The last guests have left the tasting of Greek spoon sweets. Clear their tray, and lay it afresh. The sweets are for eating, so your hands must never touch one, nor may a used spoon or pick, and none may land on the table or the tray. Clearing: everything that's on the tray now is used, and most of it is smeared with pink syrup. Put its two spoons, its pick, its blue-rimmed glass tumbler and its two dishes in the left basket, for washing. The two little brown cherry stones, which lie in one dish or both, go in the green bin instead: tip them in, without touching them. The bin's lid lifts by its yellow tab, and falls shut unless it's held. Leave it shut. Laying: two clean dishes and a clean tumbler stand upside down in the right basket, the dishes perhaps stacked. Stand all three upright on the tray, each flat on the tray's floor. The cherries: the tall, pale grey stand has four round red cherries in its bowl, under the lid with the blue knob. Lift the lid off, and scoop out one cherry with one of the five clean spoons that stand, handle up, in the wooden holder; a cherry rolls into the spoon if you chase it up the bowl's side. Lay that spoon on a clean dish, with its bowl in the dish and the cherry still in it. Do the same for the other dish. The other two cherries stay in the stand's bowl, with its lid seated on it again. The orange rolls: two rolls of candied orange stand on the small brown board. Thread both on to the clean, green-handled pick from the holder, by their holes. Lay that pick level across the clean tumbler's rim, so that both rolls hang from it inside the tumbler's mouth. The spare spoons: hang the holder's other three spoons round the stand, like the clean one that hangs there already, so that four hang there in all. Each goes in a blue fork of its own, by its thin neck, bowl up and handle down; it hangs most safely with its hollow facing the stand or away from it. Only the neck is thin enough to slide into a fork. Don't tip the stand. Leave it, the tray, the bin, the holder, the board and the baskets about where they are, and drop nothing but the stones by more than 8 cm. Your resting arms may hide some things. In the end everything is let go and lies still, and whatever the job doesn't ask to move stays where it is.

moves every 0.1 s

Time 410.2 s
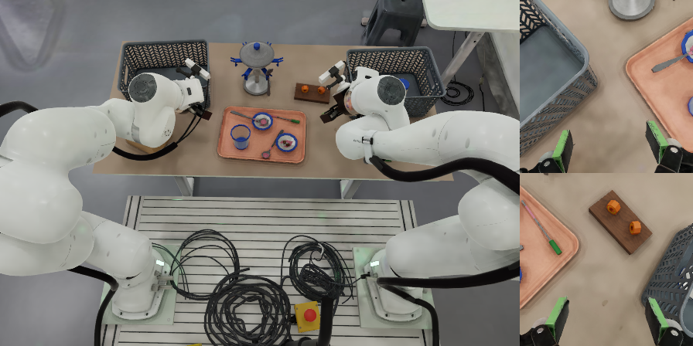C563 R560734428483585549580484557081e605625302 L448736430520586547584510447082e400627307

L506501501499506501460
L512502502498511503460
L522503504495519504460
L526504506494524506461
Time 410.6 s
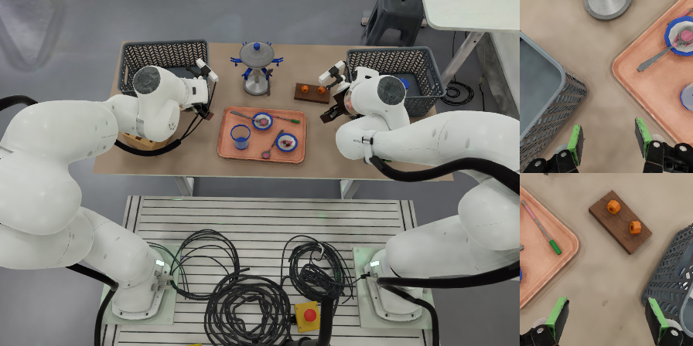C563 R560734428483585549580484557081e605625302 L454737430524589540571512430055e400627311

L530504507493527506470
L530504508494528507480
L532504507494529507489
L532504507493529507500
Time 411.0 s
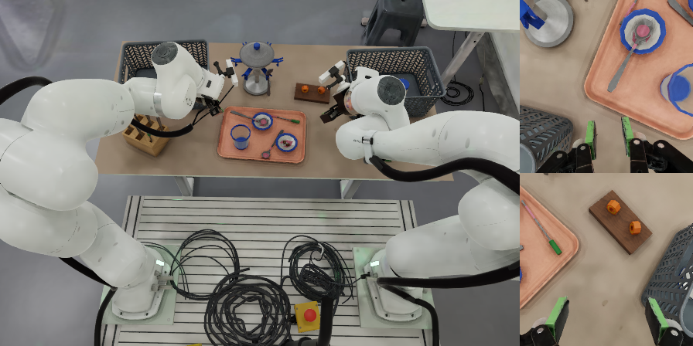C563 R560734428483585549580484557081e605625302 L467739432526594521534511407030e406628322

L531505507493529507500
L531504507493529507500
L530506507494527506500
L530508506494526506500
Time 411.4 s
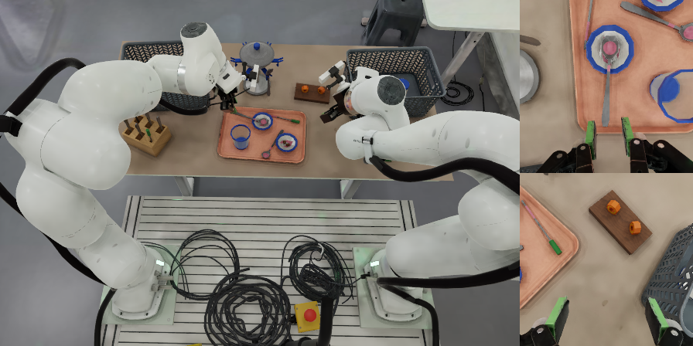C563 R560734428483585549580484557081e605625302 L479742434521598502492504400030e416632333

L523514505496519504500
L516517503497512503500
L506510501499505501500
L502502500
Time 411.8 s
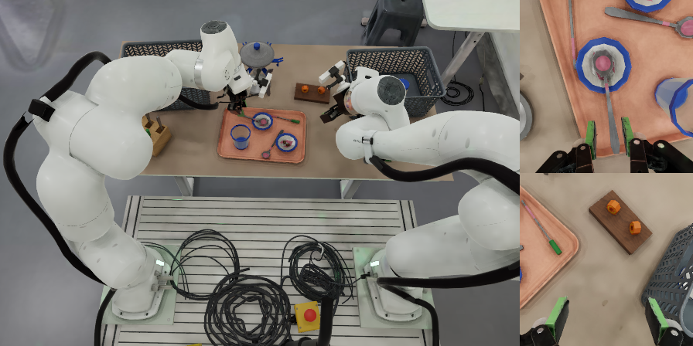C563 R560734428483585549580484557081e605625302 L485748435517599496477500403030e423636340

L500496501
hold
hold
hold
L502506497500498500500
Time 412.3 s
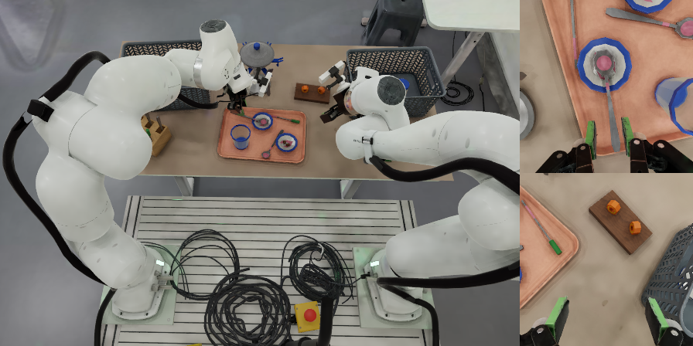C563 R560734428483585549580484557081e605625302 L485747435517598496478500402030e423636340

L502512495499496500500
L503516496
L503514499
L503512500
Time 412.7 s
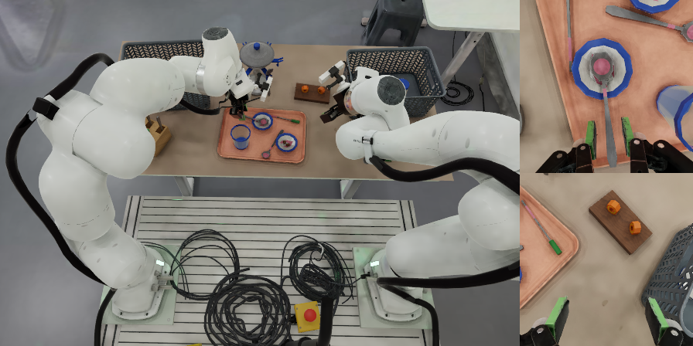C563 R560734428483585549580484557081e605625302 L486753434517598496481499402030e424636341

L503511499
L502508500501500500470
L501503501501500500470
L500500501501500500473
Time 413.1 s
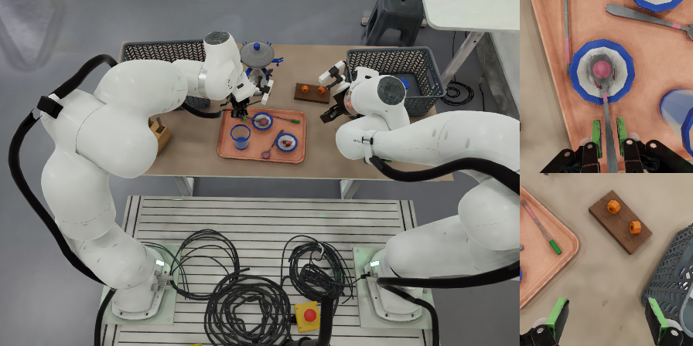C563 R560734428483585549580484557081e605625302 L486755433517598496481499402018e425637342

L500500500500500500482
L500500500500500500492
L500500500500500500493
L500500500500500500493
L497487501500500500493
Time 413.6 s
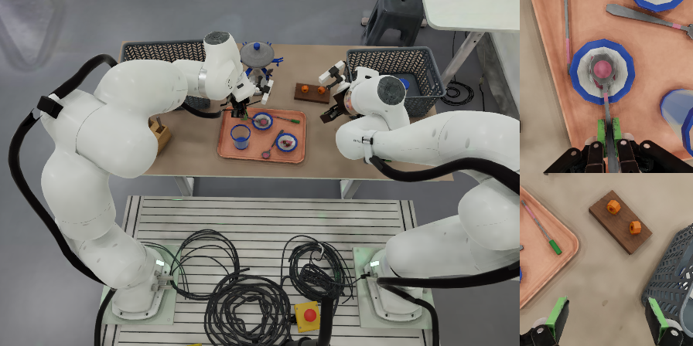C563 R560734428483585549580484557081e605625302 L486755434517598496481500402008e424637341

L495474503
L483458509500500498493
L474454514499500497493
L463456519499500496493
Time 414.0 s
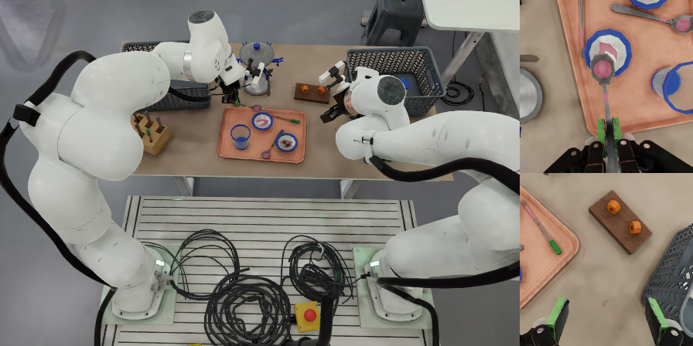C563 R560734428483585549580484557081e605625302 L478738438520598497481500402008e418634338

L463458521498500496493
L461462523499500496493
L458464524499501496493
L456467525499501496493
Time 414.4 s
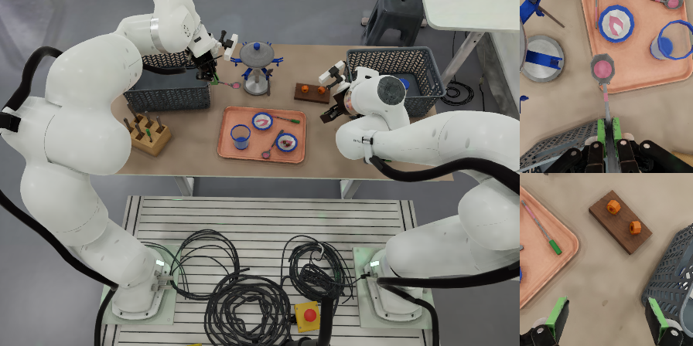C563 R560734428483585549580484557081e605625302 L461722448526597496481501402008e413633338

L456468525498500496493
L454477528498500495493
L452486530498501495493
L454512528499501495493
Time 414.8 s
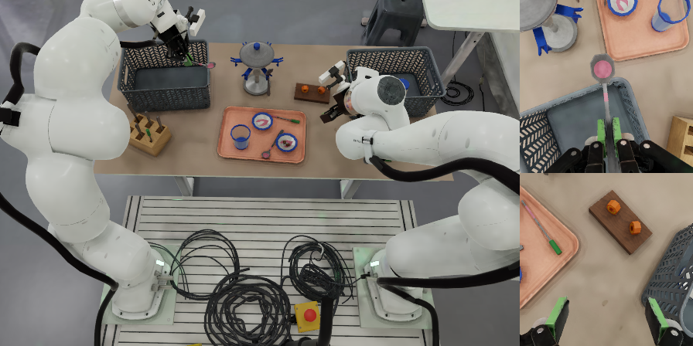C563 R560734428483585549580484557081e605625302 L441714459532595494481500402008e410635344

L460530525499500495493
L470548520499500495493
L474552519499500495493
L481554514500500496493
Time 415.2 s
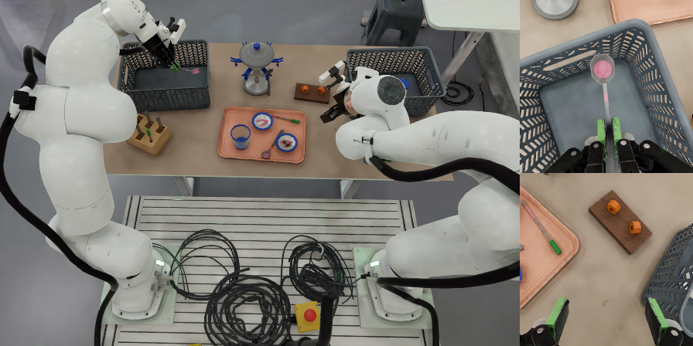C563 R560734428483585549580484557081e605625302 L428734467538592492481499402008e409642356

L485556512500500497493
L494550506
L500543504
L502530502
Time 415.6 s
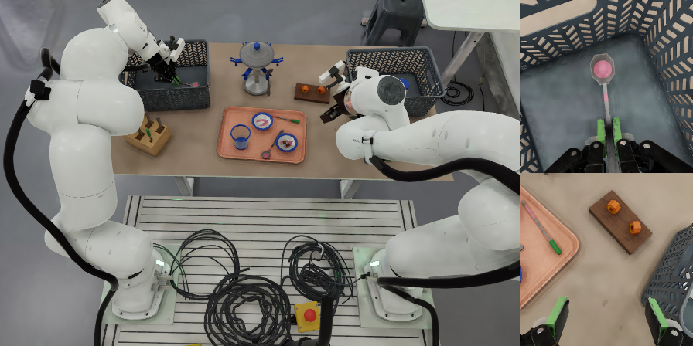C563 R560734428483585549580484557081e605625302 L425753469540591491481499402008e410647363

L501524501
L499512501501500499516
L501504501501500499516
L501499501500500500516
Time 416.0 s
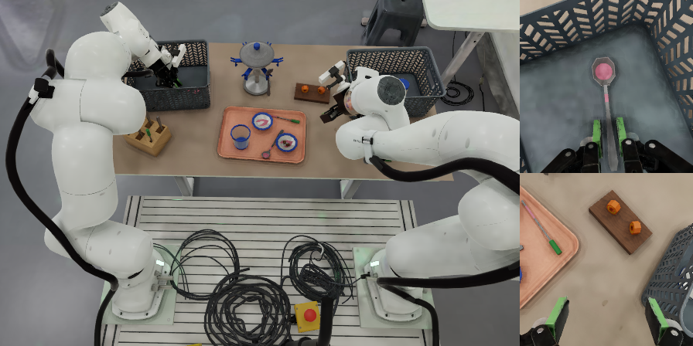C563 R560734428483585549580484557081e605625302 L425758469540591492481500402020e410649365

L500499500500500500507
hold
hold
hold
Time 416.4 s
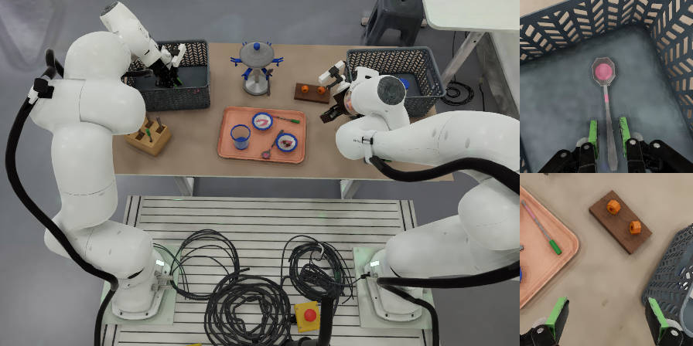C563 R560734428483585549580484557081e605625302 L425758469540591492481500402024e410648364

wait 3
L500487500
L500473500
L502452497498499501500
L503442495497499501500
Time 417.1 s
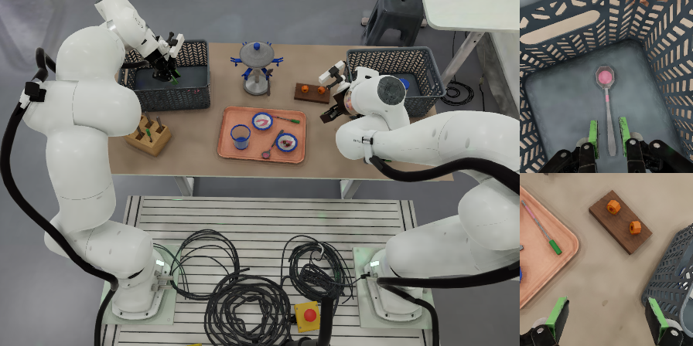C563 R560734428483585549580484557081e605625302 L426744469540591492482499402024e409645360

L516446481492492507500
L529457468486486513500
L543473456483482518500
L545482454481480519500
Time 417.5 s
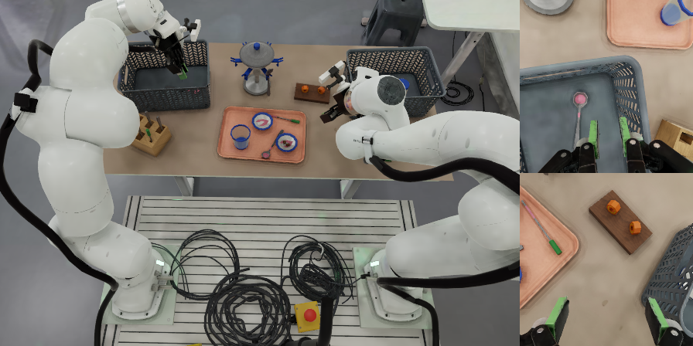C563 R560734428483585549580484557081e605625302 L439728455525595480505478403024e412639351

L541487452481479518500
L542485453482478517500
L544483454489476514500
L544483454495475512500
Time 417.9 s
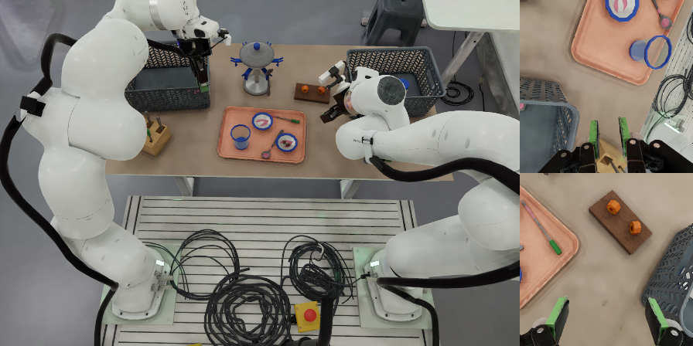C563 R560734428483585549580484557081e605625302 L457721436512593466544464417024e416636344

L542491455507473508540
L540500457515471506540
L529512466516477504540
L519519475511483503540
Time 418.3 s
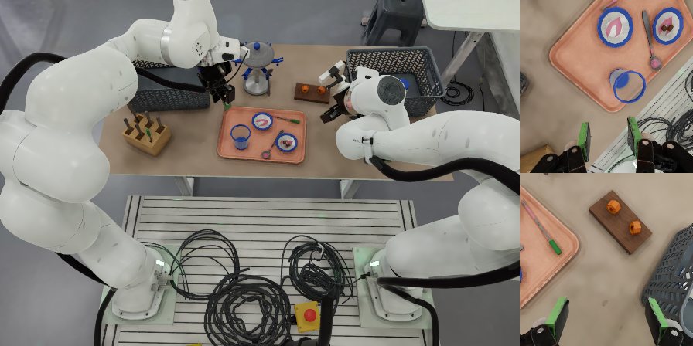C563 R560734428483585549580484557081e605625302 L471721420513598488573482434049e408628324

L514520488509485503537
L517519485510486502528
L516517481510487502520
L512520485508487502511
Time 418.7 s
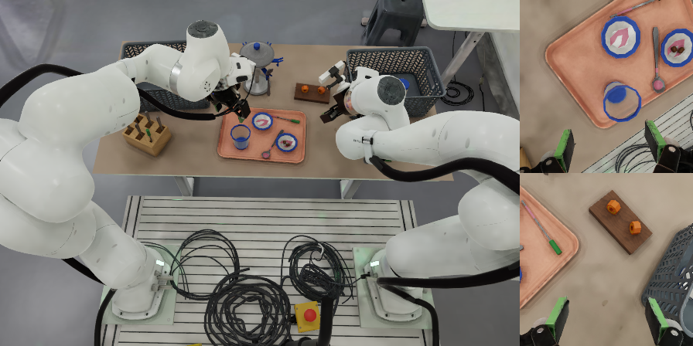C563 R560734428483585549580484557081e605625302 L478729414511599503585492448081e405627318

L511522489507487502500
L514521488508488502500
L511524490507490502500
L508527493505492502500
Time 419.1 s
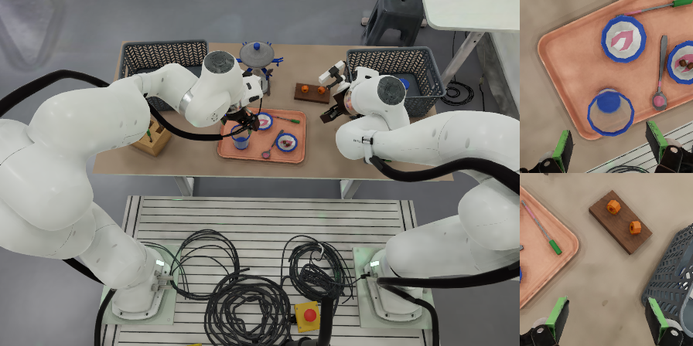C563 R560734428483585549580484557081e605625302 L483738409507599515593499462082e406627316

L504518499502496501500
L502506501
L499497501
L498499500
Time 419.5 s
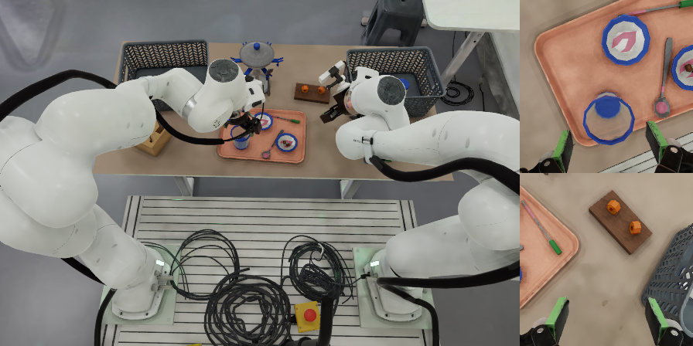C563 R560734428483585549580484557081e605625302 L484740409506598516593500464082e407627317

L499502499
hold
hold
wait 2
L501502500500495500500
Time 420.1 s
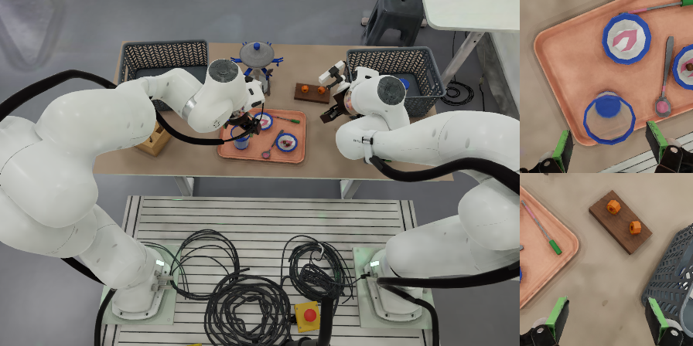C563 R560734428483585549580484557081e605625302 L483741409506599516594500465082e408628318

L501503500500490500500
L502505501500486500500
L502506502501484500500
L500509502501488501500
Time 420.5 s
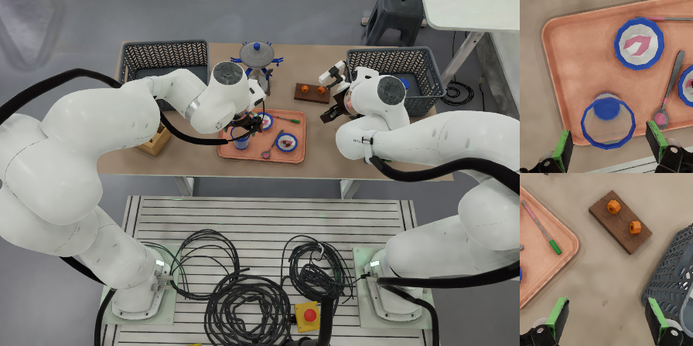C563 R560734428483585549580484557081e605625302 L484743409503599517599499484082e409628319

L500511502501493501500
L501512503
L500513504
L500508502500500500460
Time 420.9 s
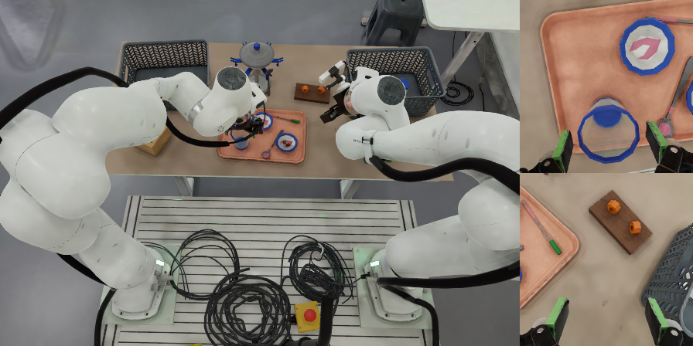C563 R560734428483585549580484557081e605625302 L484748410502599517599500489080e412628322

L500503501500500500460
L500499500500500500460
L500499499500500500460
L500499499500500500460
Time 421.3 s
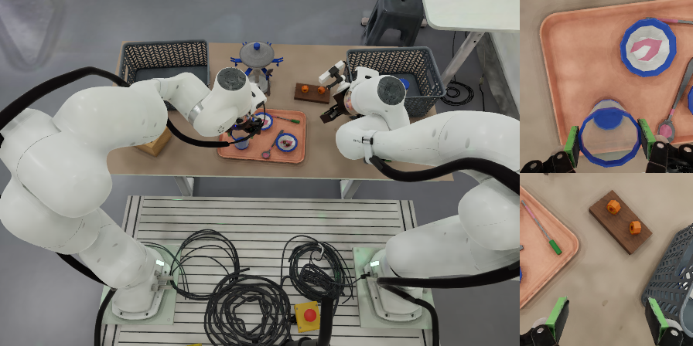C563 R560734428483585549580484557081e605625302 L484748411502599517599500489066e412628322

L500499499500500500460
L497485501500500500460
L494471504
L484453514500499500490
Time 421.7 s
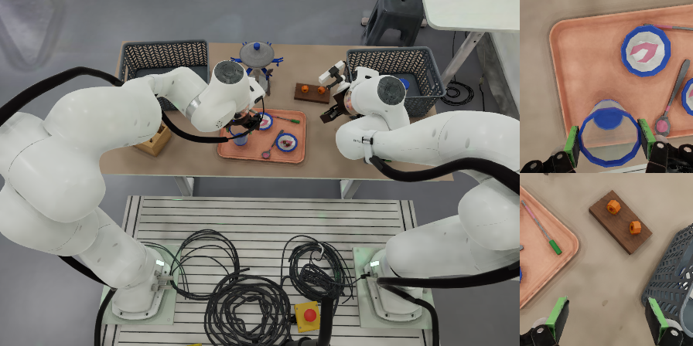C563 R560734428483585549580484557081e605625302 L482740412503598517599499489066e409628319

L476448521500498501490
L468449528500498501490
L468451529499498500490
L464457532499497500490
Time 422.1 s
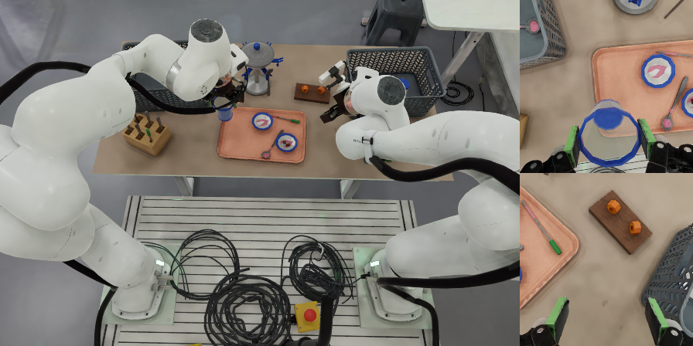C563 R560734428483585549580484557081e605625302 L470720423502598517600500492066e404627315

L460461536
L456473540500498500490
L455482543500497500490
L452493545
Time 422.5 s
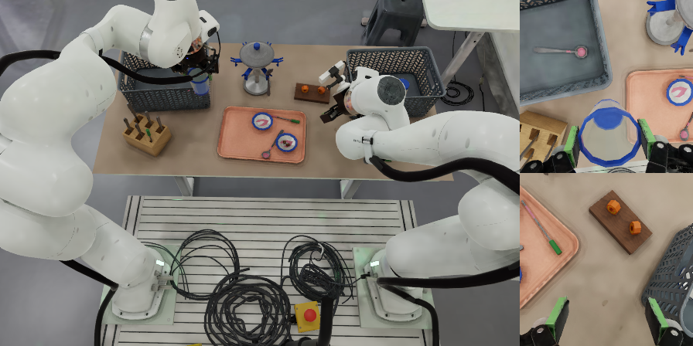C563 R560734428483585549580484557081e605625302 L451709440501598518600500496066e403628319

L453496545500498500490
L452499545500498500490
L451500546500498500490
L454509545499498500490
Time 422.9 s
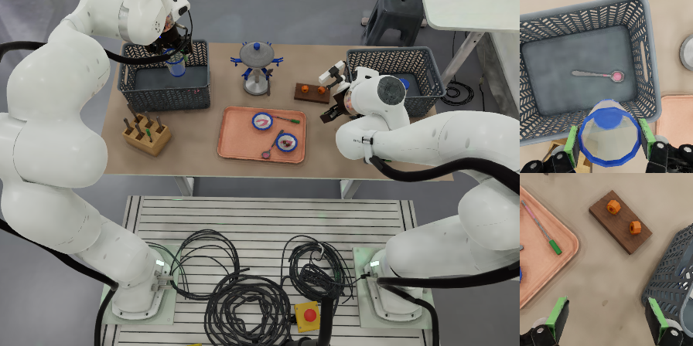C563 R560734428483585549580484557081e605625302 L430709458500598518600500500066e405630330

L455517544499497500490
L459532540
L463540538501498500490
L467548533501498500490
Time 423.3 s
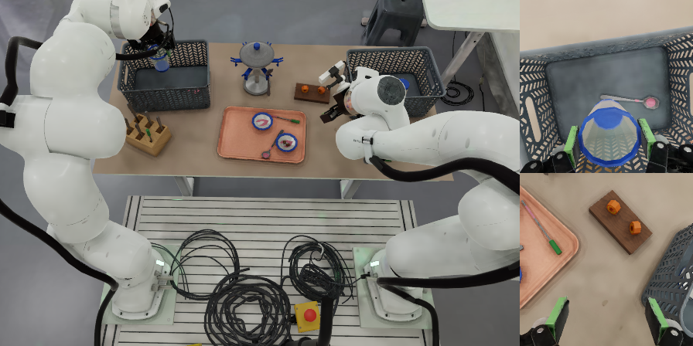C563 R560734428483585549580484557081e605625302 L413723474500599517600500503066e408635345

L468549532501498500490
L474545527500498500490
L479541523
L490531512
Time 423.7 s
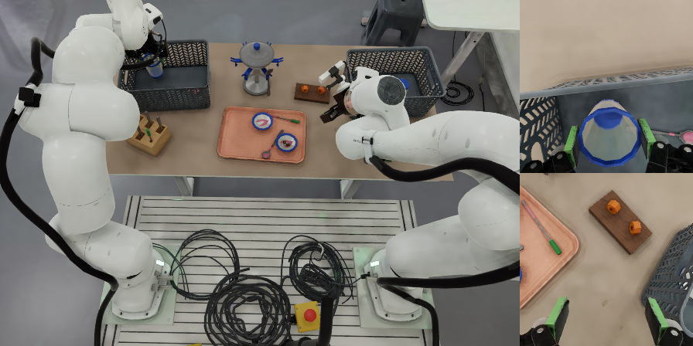C563 R560734428483585549580484557081e605625302 L403742483499599517600500506066e410643357

L498526505
L502512500501500500516
L501503501501500500516
L499498501500499500516
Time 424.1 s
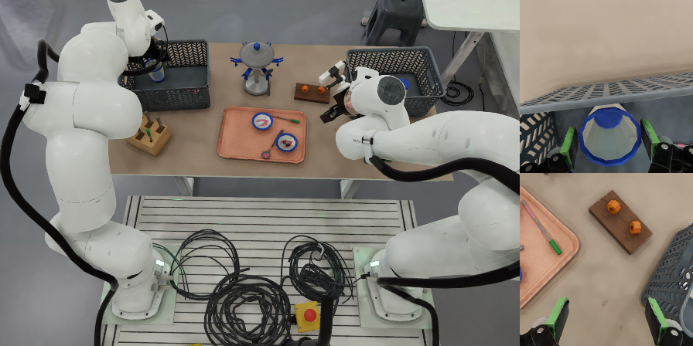C563 R560734428483585549580484557081e605625302 L403747484499598517600500506075e410644359

L499499500500499500510
hold
hold
hold
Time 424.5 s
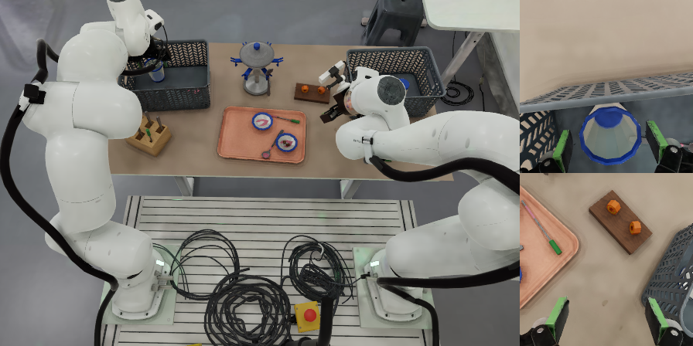C563 R560734428483585549580484557081e605625302 L403747484499599517600499506081e410644359

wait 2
L502486500
L503471499
L519457489499502500500
L532456479499503501500
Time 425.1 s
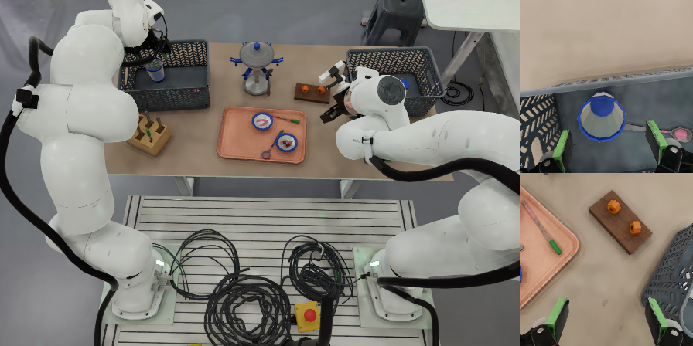C563 R560734428483585549580484557081e605625302 L408734482500598517600499504081e410641354

L550471471500503501500
L555484468500503501500
L556493467500504500500
L555491469500504500500
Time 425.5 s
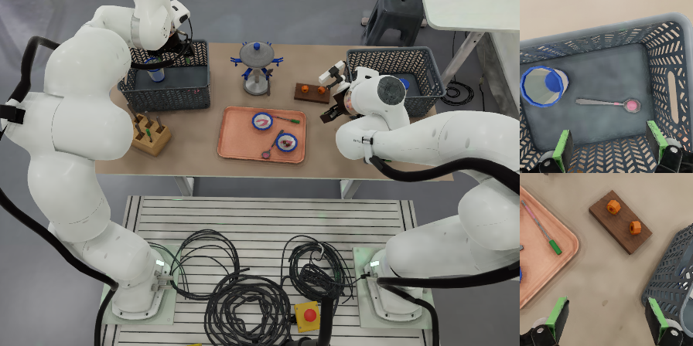C563 R560734428483585549580484557081e605625302 L428728471500598517600500499081e411635344

L555492467500503500500
L555494467500503501500
L556496467500504501500
L556495468500504500500
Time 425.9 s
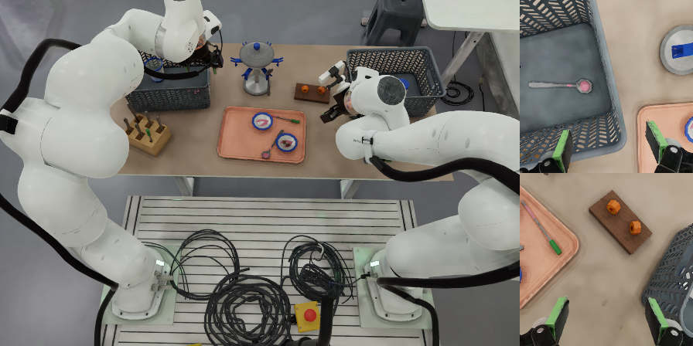C563 R560734428483585549580484557081e605625302 L455725456501598517600500493081e413632335

L556498468500503500500
L555501468500503501500
L554513469500504501500
L552522471500504500500
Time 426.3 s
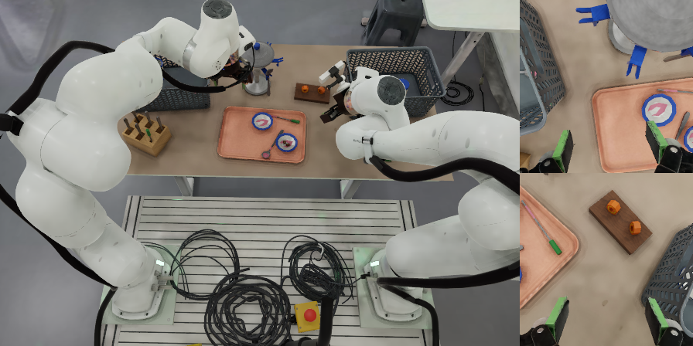C563 R560734428483585549580484557081e605625302 L479727442502599517599500487081e416632332

L547534475500503500500
L545540477501503500500
L539541481501503500500
L535540483501503500500
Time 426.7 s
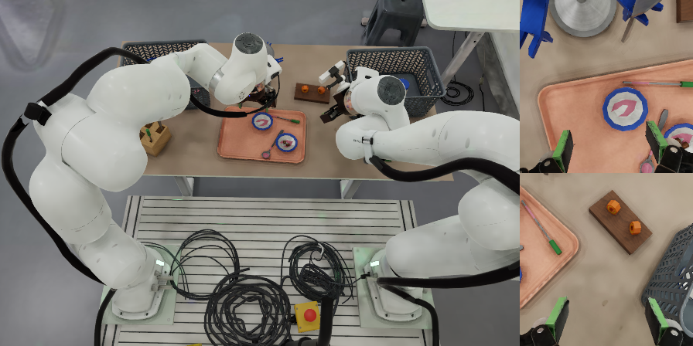C563 R560734428483585549580484557081e605625302 L497744432503599517598500482081e424634336

L521533492
L513527498500501500500
L503513502
L501503501
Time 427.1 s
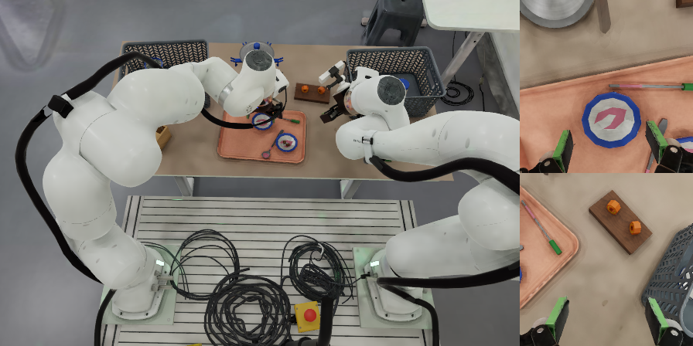C563 R560734428483585549580484557081e605625302 L501754430503599517598500481081e428637339

L501496500
L500497499
hold
hold
hold
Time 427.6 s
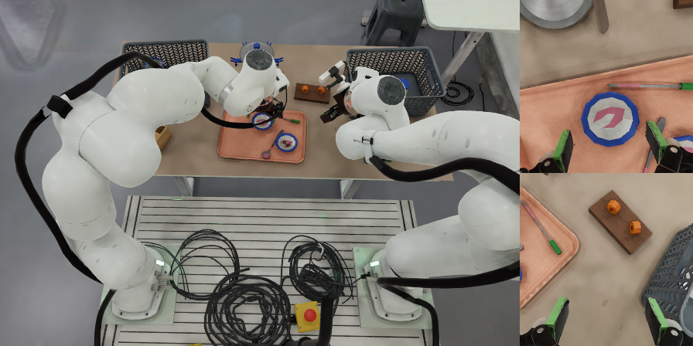C563 R560734428483585549580484557081e605625302 L501753430503599517598500481081e428637339

hold
hold
hold
L501505500500497500500
L502510500500493500500
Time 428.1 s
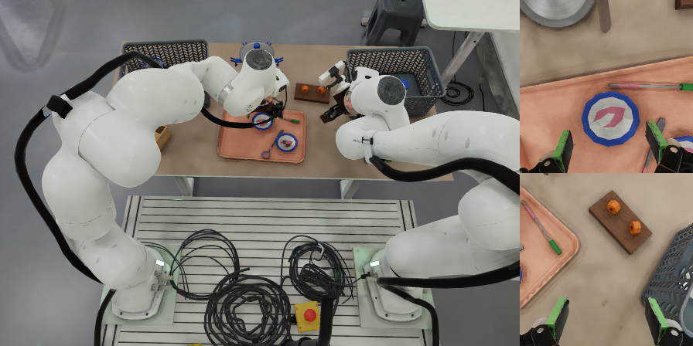C563 R560734428483585549580484557081e605625302 L501753430503599517598500483081e428637339

L503514501500494500500
L503514503501497501500
L501512504
L500511504
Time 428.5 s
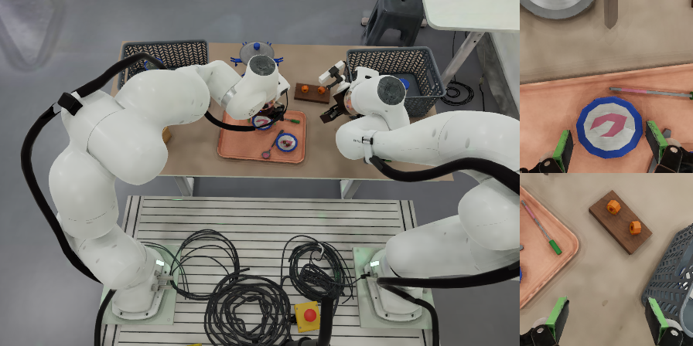C563 R560734428483585549580484557081e605625302 L502759430501599516599501488081e431639341

L501507503501500500460
L500503502501500500460
L500500501501500500460
L500500501501500500460
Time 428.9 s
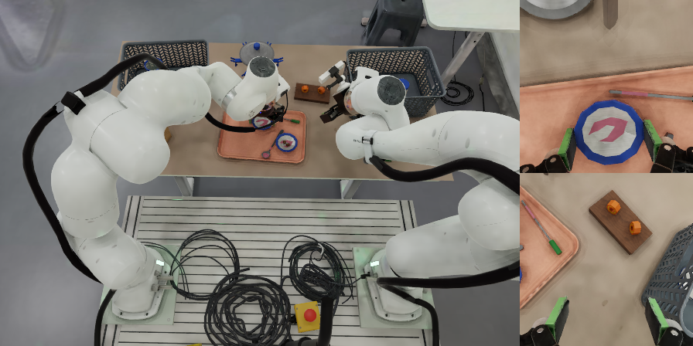C563 R560734428483585549580484557081e605625302 L502760431502599517599500488074e432640342

L500500501501500500460
L500500501500500500460
hold
hold
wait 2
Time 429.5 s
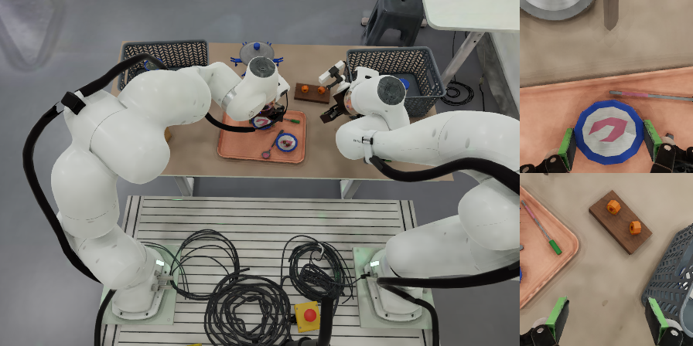C563 R560734428483585549580484557081e605625302 L502760431502599517599500488074e431639342

L497486501
L495472502
L481454505
L471448508
